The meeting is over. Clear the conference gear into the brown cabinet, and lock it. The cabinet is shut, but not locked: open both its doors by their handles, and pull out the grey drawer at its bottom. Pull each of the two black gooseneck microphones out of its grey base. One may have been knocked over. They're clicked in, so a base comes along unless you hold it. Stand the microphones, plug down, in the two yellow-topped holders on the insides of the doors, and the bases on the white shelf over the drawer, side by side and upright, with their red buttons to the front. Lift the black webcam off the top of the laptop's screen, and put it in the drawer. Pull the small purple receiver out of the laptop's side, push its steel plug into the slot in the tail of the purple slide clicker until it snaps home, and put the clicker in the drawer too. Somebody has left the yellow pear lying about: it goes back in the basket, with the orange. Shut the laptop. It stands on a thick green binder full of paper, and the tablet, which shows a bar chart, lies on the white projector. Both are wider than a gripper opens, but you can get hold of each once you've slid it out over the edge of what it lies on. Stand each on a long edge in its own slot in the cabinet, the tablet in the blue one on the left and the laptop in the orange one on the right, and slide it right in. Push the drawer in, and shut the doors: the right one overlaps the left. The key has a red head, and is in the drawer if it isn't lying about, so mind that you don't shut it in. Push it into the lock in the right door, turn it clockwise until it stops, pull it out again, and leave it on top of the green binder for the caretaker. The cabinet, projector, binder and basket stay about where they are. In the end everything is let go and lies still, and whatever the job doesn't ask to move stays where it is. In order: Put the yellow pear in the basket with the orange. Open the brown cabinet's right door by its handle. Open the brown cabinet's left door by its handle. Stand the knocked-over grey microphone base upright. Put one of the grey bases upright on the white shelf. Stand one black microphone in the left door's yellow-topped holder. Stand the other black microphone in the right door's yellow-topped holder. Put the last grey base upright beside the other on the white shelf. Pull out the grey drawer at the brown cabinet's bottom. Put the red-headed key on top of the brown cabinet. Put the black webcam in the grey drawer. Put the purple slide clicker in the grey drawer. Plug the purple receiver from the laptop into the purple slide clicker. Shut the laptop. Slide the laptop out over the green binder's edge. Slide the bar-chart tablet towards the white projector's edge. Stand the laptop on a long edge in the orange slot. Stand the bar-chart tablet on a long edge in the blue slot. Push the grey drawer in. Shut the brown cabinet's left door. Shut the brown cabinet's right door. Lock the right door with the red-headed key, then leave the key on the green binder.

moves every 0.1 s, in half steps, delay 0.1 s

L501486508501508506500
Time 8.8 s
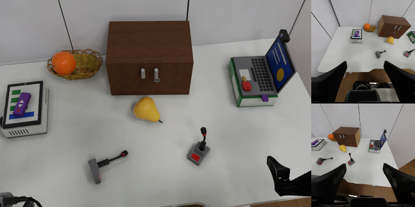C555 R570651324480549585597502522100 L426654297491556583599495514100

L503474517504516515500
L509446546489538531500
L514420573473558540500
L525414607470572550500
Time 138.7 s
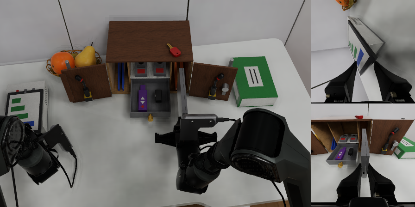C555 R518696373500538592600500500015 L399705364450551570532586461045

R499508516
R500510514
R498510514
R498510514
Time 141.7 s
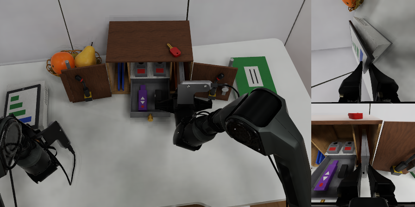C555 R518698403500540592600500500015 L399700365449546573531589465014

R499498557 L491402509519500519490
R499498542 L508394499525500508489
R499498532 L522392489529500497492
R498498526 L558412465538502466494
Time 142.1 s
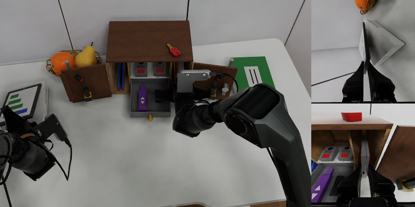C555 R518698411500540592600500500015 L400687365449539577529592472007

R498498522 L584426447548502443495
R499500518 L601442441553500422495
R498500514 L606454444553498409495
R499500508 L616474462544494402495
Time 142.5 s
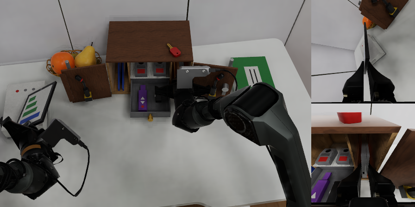C555 R518698414500539592600499500015 L418684355467542585562578486007

R499498504 L625486480537492397495
L633494493527490397495
L636498498521488398495
L636502524513488417495
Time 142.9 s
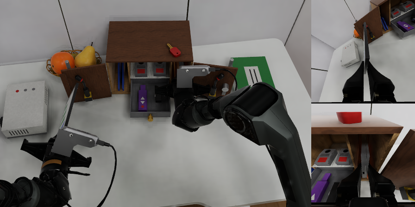C555 R518698414500539592600499500015 L441688350489548587594533494007

L636500548513486433495
L628504575514488454495
L617508590515490468495
L583510588515490480495
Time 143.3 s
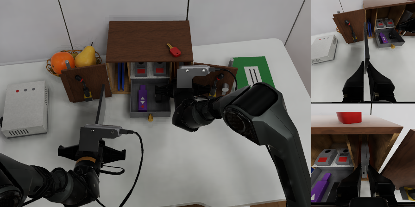C555 R518698414500539592600499500015 L463696358498552585600505499007

L558508582516494486495
L528496563517496493495
L514486553519496495495
L502478537517496497495
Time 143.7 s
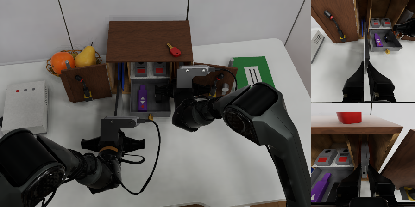C555 R518698414500539592600499500015 L470701366500551586600500501007

L498474526516496499495
L497472520514498498495
L497472520514498500495
L497472518514496500495
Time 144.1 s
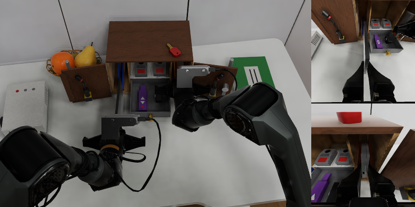C555 R518698414500539592600499500015 L470702367500551586600499501007

L497472518514496500495
L497472516512496500495
L497474516512496500495
L500478512510498500495
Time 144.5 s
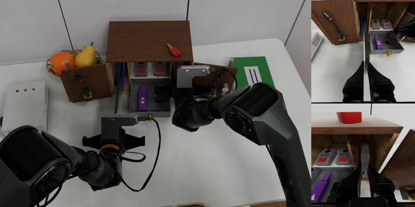C555 R518698414500539592600499500015 L470701368499548588600500501007

L501482508506500499495
L499490504
L500494502
L502496500
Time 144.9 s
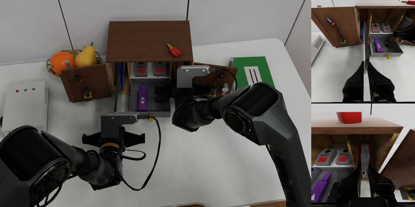C555 R518698414500539592600499500015 L470699369499546589600500502007

hold
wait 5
L501502504
L501502508
L502500514
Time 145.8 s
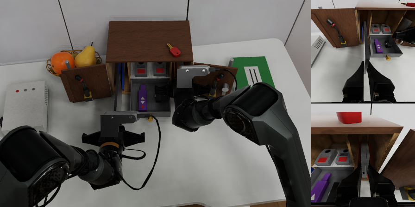C555 R518698414500539592600499500015 L470699370499546589600499502007

L501502516
L501504516
L501506516500500502495
L499508516
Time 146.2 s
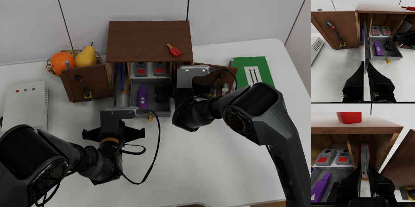C555 R518698414500539592600499500015 L470697373499545589600497502007

L500510514
L500512514500502502495
L500514514
L500516512
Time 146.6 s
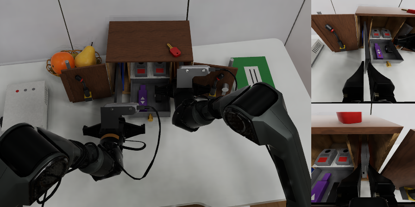C555 R518698414500539592600499500015 L470697375499544590600498502007

L498516512
L498518512
L497520508
L498522502
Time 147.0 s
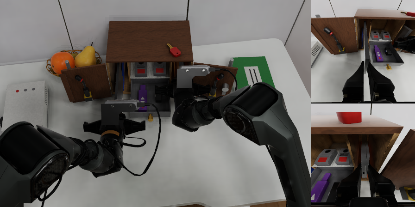C555 R518698414500539592600499500015 L470696378500542591600497502007

L500500500500500500495
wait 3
R500500502500500500515 L501504496
R500500502500500500515 L501504492
R499498494500500500512 L501502482
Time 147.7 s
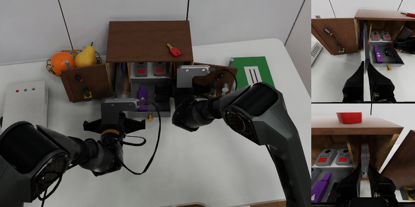C555 R517697415499538592600500501027 L470696378500542591600497502007

R501504480 L498502473
R503500458 L498502465
R502496436496500501500 L498500461
R498474425492492511500 L498500465
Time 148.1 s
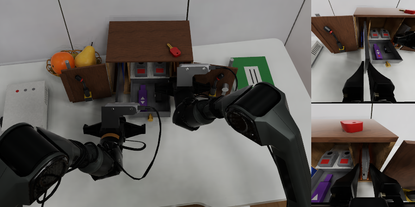C555 R517695413499538592600499502028 L471696375500543590600498500007

R490456421487486520500 L497500467
R486428423479472531500 L493504479498496500495
R478412422470460536500 L492510487
R468416432463450530500 L491510492496498501495
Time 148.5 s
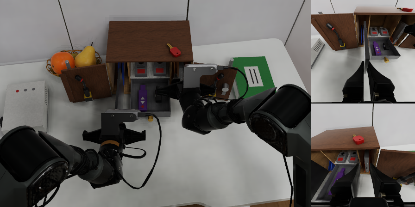C555 R516683403485542590599511511028 L471697371500543590600499501007

R469428444458450524500 L493512495
R490450464451456504500 L493512495
R511458480449464490500 L493510495
R552476502450480472500 L495510495
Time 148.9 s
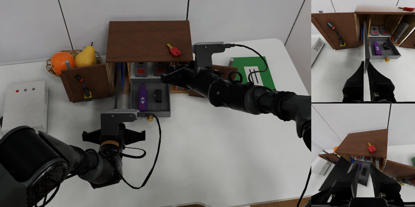C555 R513666398456557569590528534028 L471697370500544590600498501007

R586492518452496460500 L495510495
R612522547453514452500 L495510495
R615546565455524450500 L497510495
R607570564458528457500 L497508495
